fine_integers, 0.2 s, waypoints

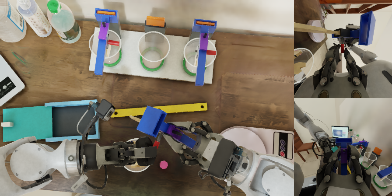R 291 -36 259, 30 94 18, 95 -31 0, 19. L 245 -8 214, 23 -97 0, 0 0 100, 10. Camera 227 -1 1007, 16 2 -99, 14 -99 0
29130,-3628,25925,-12812,-9354,-15327,1935,24485,-807,21384,15592,1800,1780,1006

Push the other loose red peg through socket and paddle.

29096,-3575,25991,-12790,-9365,-15324,0,25055,-909,21487,15581,1788,1816,0
